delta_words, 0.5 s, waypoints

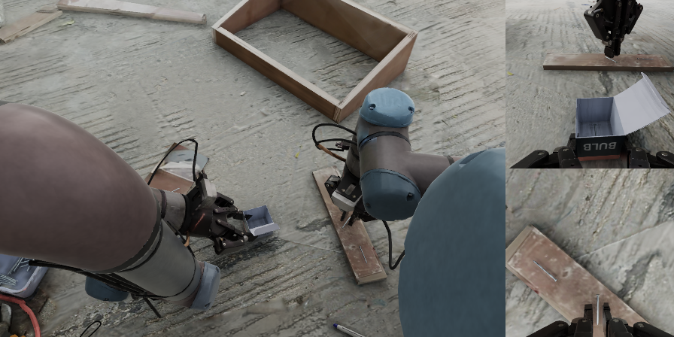R 202 723 445, 0 100 0, -79 0 61, 13. L -9 741 430, 77 61 19, 24 0 -97, 47. Camera 759, 0 78 62, 100 0 0

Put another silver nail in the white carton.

R down 11 away 1 cw 1 L right 0 tipaway 0 close 1
